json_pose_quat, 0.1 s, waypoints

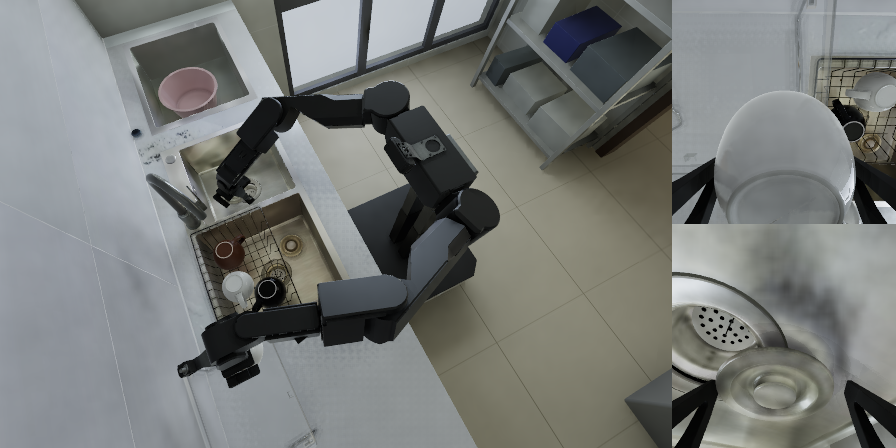R 660 -389 19, 9 -16 -98, 87 49 0, 99. L 755 240 401, 9 1 -100, 1 -100 -1, 94. Base. Camera 564 360 1221, -17 -35 -92, -90 44 0
{"right": {"position": [0.660, -0.389, 0.019], "rotation": [0.081, 0.502, 0.860, -0.045], "gripper": 0.099}, "left": {"position": [0.755, 0.240, 0.401], "rotation": [0.007, -0.999, -0.007, -0.046], "gripper": 0.094}, "base": [0.000, 0.000, 0.000]}

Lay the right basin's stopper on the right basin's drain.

{"right": {"position": [0.661, -0.389, 0.018], "rotation": [0.081, 0.506, 0.857, -0.045]}, "left": {"position": [0.764, 0.269, 0.385], "rotation": [0.007, -0.999, -0.008, -0.043], "gripper": 0.052}, "base": [0.000, 0.000, -0.001]}
